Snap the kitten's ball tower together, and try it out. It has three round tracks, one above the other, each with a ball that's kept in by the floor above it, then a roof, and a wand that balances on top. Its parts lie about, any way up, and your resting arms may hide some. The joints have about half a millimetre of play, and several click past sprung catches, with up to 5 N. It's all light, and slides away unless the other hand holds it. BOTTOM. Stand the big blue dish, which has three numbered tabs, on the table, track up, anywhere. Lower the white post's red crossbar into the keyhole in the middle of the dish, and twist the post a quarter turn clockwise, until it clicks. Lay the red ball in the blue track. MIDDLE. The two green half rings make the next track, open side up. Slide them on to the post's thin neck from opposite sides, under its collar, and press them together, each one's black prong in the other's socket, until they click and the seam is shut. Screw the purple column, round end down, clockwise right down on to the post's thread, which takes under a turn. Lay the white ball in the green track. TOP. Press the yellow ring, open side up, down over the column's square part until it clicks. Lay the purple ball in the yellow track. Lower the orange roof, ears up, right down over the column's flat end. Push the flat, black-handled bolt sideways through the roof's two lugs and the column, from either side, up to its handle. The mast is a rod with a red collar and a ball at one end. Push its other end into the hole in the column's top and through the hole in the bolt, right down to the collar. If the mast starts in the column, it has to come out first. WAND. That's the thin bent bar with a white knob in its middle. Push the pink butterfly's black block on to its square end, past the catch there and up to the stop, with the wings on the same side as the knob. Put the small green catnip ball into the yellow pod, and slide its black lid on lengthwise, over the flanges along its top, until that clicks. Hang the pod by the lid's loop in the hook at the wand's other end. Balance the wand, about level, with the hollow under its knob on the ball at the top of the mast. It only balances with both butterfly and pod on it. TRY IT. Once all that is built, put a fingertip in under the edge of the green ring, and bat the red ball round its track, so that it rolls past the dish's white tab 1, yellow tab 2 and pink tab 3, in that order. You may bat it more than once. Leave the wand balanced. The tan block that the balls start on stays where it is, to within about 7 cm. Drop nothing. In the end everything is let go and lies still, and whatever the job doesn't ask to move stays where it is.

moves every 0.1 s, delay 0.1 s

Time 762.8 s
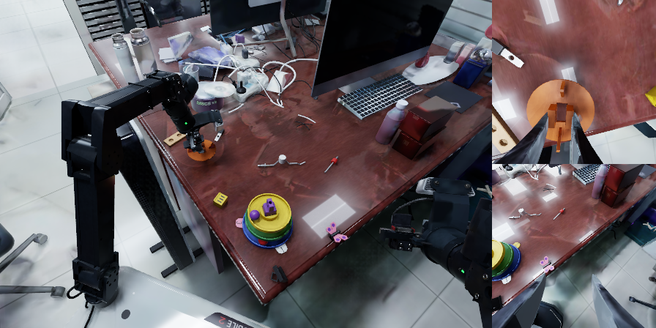C550 R577611313509564576599501488057 L466645394526596514531505405030

L538472463512470487490
L541473460507466482490
L542474457503464479490
L543477454496462480490
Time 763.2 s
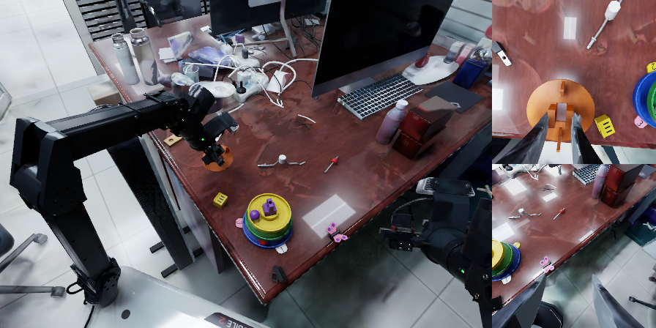C550 R577611313509564576599501488057 L481636376534588533565504424030

L543478454491461481490
L540482454485461487490
L536484454481461492490
L532487458482462499490
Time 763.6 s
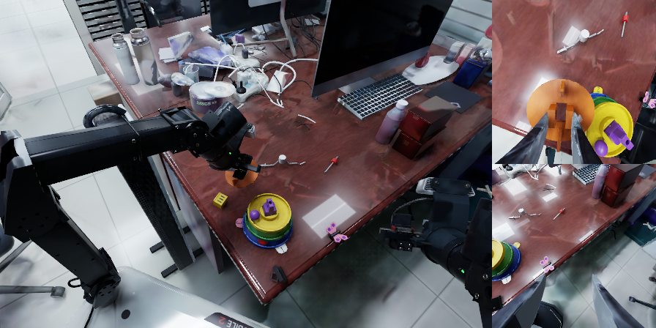C550 R577611313509564576599501488057 L499629357534588534590481460030

L527492459482464506490
L520496465486467511490
L514498469490469514490
L508503477496473515490
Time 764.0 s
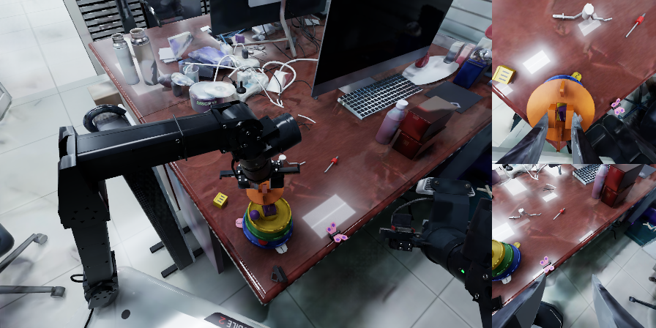C550 R577611313509564576599501488057 L512627342513596525599487501030

L505506482499477515490
L499504492501485510490
L494500499502493505490
L493496504502497502490
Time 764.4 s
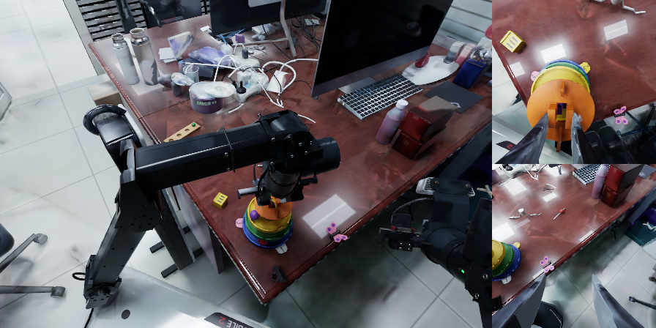C550 R577611313509564576599501488057 L514629336496597523598499520030

L495496505503499501490
L496496504
L496496503
L497496503
L497496503
L497496503
L497496503
L497496503
L497496503
L497496503
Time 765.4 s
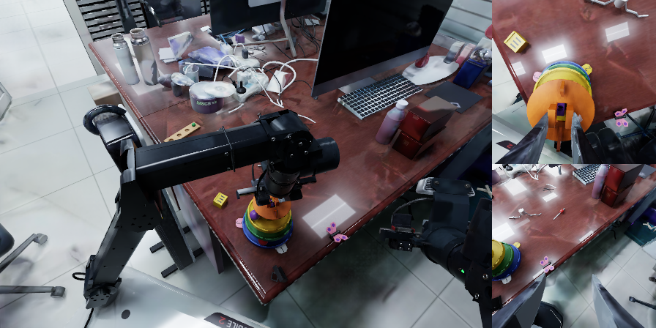C550 R577611313509564576599501488057 L514629337496597524598499521029

L497496502
L497497501
L498498501
L498498501
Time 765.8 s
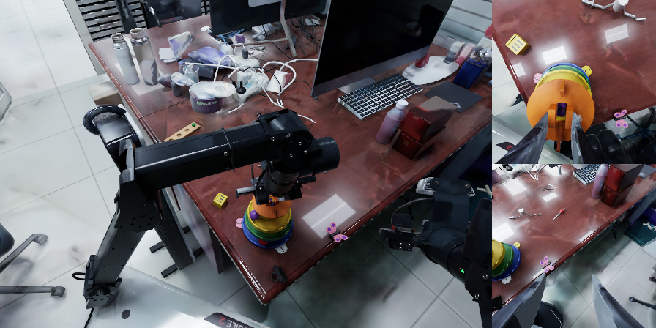C550 R577611313509564576599501488057 L513629337496597525598499521029

L498498501
L498498501
L498498501
L498498501
L498498501
L498498501
L499498501
hold
L499501501
L500503500
L500505500
L501506501
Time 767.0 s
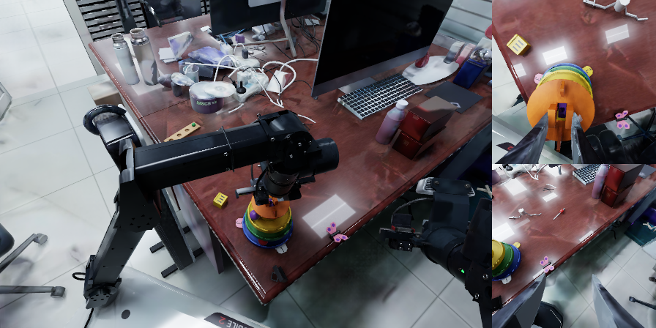C550 R577611313509564576599501488057 L513630337495597525598500521029

L501505501
L501505500
L500506500
L500504500
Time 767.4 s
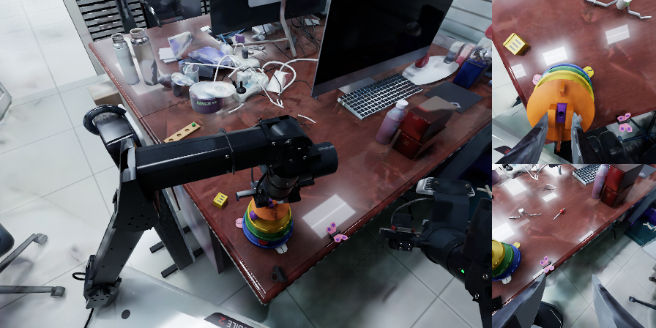C550 R577611313509564576599501488057 L513632337495597526598500521029

L501504500
L500506500
L500505500
L501505500
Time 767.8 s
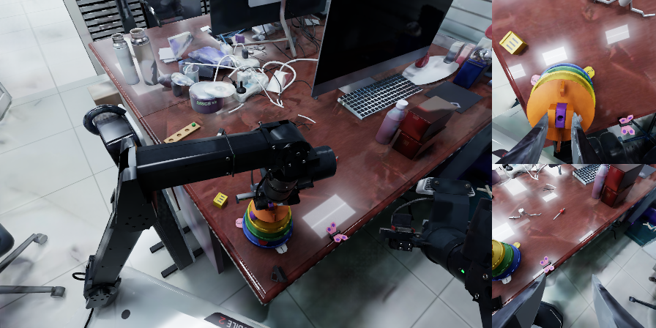C550 R577611313509564576599501488057 L513635337495596526598500521029

L500506500
L500505500
L501505500
L501505500
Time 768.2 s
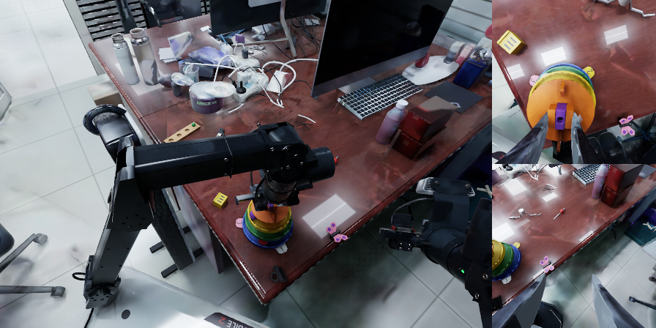C550 R577611313509564576599501488057 L513635337496596526598499521029

L500505500
L500504500
L501505500
L501505500
L500504500
L500504500
L500505500
L500505500
L501505500
L501505500
L500504500
L500504500
L500505500
L501505500
L501505500
L500505500
L500504500
L501504500
L501505500
L500505500
L500504500
L500505500
L500505500
L500502500
L500499499
L500499500499500501516
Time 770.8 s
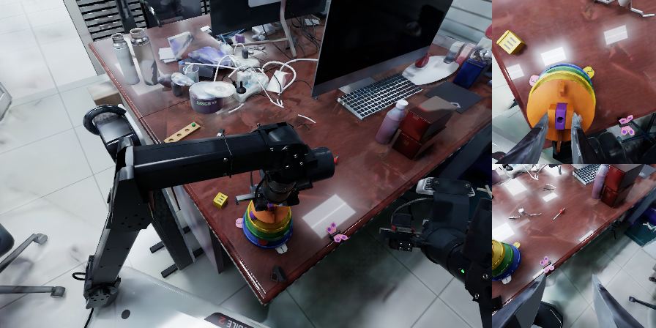C550 R577611313509564576599501488057 L513635337496596526598499521029

L500500499499500501516
L500502499499500501513
L499503499
L499502499
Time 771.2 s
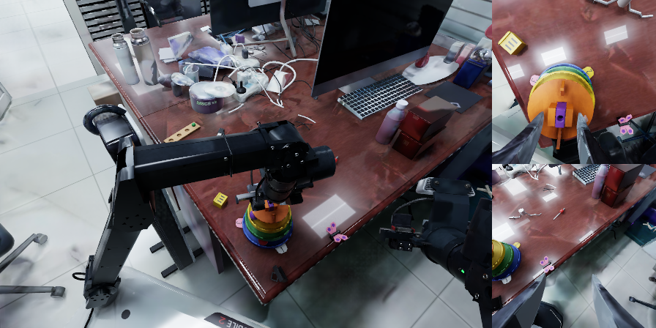C550 R577611313509564576599501488057 L513634337496596526598499521044

L500502499
L500503499
L500496499
L500490498
L499482496
L498477494
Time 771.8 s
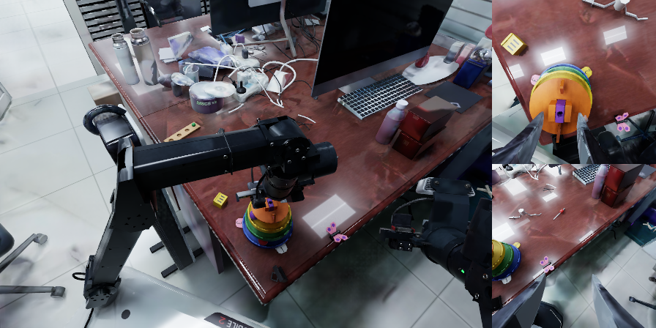C550 R577611313509564576599501488057 L514630337497596526598498521044

L486478487
L474481481
L463485483
L458488489499501500500
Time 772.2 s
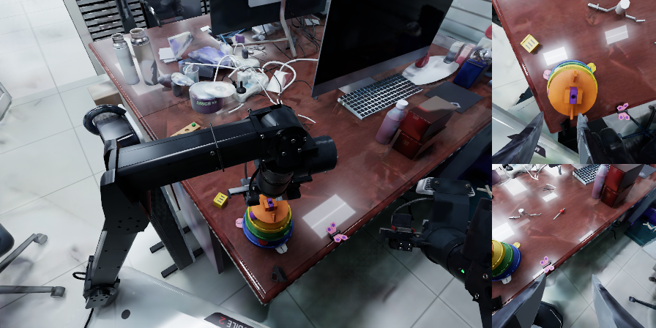C550 R577611313509564576599501488057 L506622332495596526598500520044

L454496502499504498500
L454501511499507496500
L455507525500511495490
L458511533501513495490
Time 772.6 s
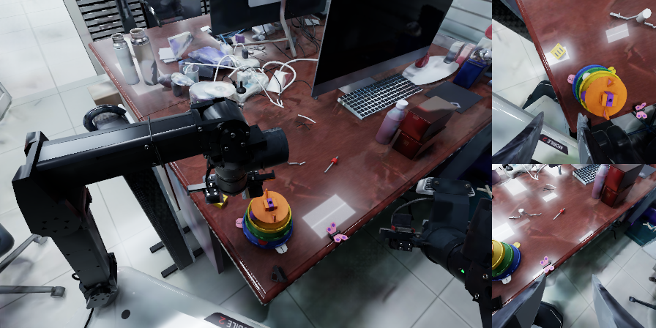C550 R577611313509564576599501488057 L486621335500597525599497515040

L464516543503516495493
L467518551505517494500
L474519559508518495500
L480519565510519496500
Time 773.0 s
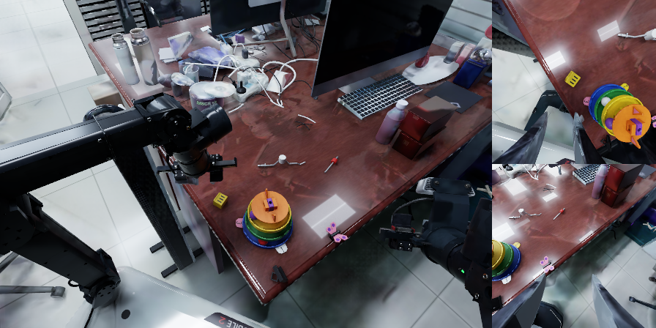C550 R577611313509564576599501488057 L470627354509595529600491500034

L487520569511518497500
L492521571512518498500
L497521571513516499500
L501519570514515500500
